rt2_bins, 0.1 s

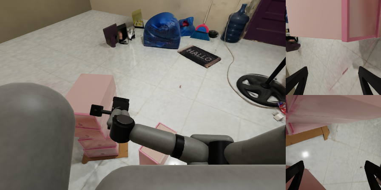R 454 180 473, 62 26 -74, 79 -17 59, 89. L 471 525 493, 66 -38 -65, -67 9 -74, 75. Base. Camera 65 60 995, 69 0 -72, 0 -100 -1

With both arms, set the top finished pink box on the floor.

0 130 135 131 129 124 131 1 131 127 126 127 129 127 38 128 128 128
